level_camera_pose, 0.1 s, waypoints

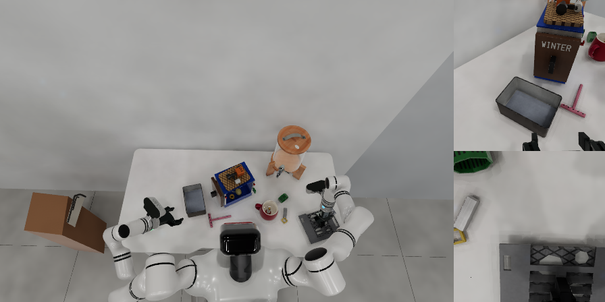R 467 1352 366, 8 97 -25, 95 0 30, 14. L -234 1236 373, 47 77 43, 68 0 -74, 62. Camera 1396, 0 87 50, 100 0 0
R617838342508597475595500530014 L441809343547577543568500426062

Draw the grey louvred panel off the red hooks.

R617839342508597475595500531000 L442809343548576544568500426062
